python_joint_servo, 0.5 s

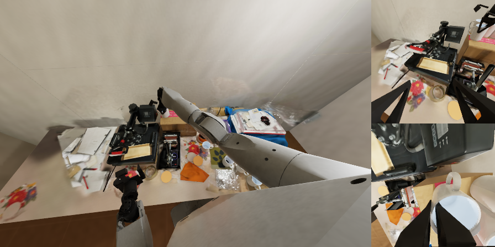R joints -53 1 24 33 49 -43 70, 804 -45 340, 12 19 -97, 84 -54 -1, 8. L joints -31 3 3 -125 3 27 -1, 440 258 367, 92 3 -40, 3 -100 -2, 89. Torso joints -42. Base. Head -25 54. Camera 177 29 991, 54 -25 -80, -43 -90 -1
right.servo_j([-0.929, 0.024, 0.413, 0.580, 0.849, -0.758, 1.214])
right.gripper.move(0.008)
left.servo_j([-0.548, 0.057, 0.061, -2.182, 0.059, 0.477, -0.010])
left.gripper.move(0.089)
torso.move(-0.042)
base.move(0.000, 0.000, 0.000)
head.move(-0.438, 0.938)

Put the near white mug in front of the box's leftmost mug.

right.servo_j([-0.930, 0.024, 0.410, 0.583, 0.846, -0.758, 1.209])
right.gripper.move(0.033)
